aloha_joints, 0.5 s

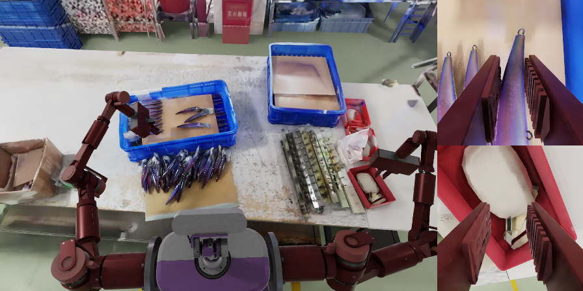R joints 154 -16 -122 -68 69 117 4, 412 -769 122, 0 -1 -100, -33 -94 1, 24. L joints 7 71 -23 -40 -95 85 63, 712 291 135, 6 -47 -88, -99 -14 0, 15. Camera -144 -26 1221, 57 0 -82, -3 -100 -2
[0.120, 1.247, -0.393, -0.697, -1.663, 1.480, 1.093, 0.16, 2.689, -0.272, -2.133, -1.189, 1.211, 2.038, 0.074, 0.26]

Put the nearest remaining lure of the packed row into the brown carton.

[0.067, 1.229, -0.404, -0.689, -1.664, 1.510, 1.059, 0.00, 2.689, -0.272, -2.133, -1.189, 1.211, 2.038, 0.074, 0.26]
